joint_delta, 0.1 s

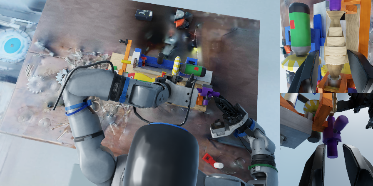R joints -11 -43 9 14 -92 -29 -69, 263 -139 125, 45 83 34, -63 2 78, 23. L joints -112 48 -86 -31 -81 59 11, 275 -23 134, 49 -44 -75, -83 3 -56, 37. Camera -1 41 859, 31 6 -95, 19 -98 0

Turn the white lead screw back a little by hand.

R517459486533517476461499 L458565529451459511477499
